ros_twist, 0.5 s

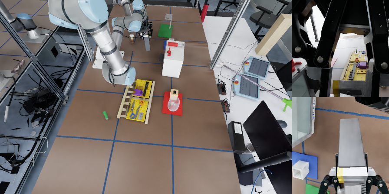R 340 83 275, 15 44 -88, -97 -9 -21, 36. L 350 43 222, 20 -92 -32, -98 -16 -14, 43. Camera 422 -1125 1014, -3 57 -82, 100 8 1

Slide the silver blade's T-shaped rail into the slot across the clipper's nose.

right_twist: {linear: {x: -0.002, y: -0.003, z: 0.012}, angular: {x: 0.00, y: 0.00, z: 0.00}}
right_gripper: {position: 0.000}
left_twist: {linear: {x: 0.000, y: -0.001, z: 0.001}, angular: {x: 0.00, y: 0.00, z: 0.00}}
left_gripper: {position: 0.003}
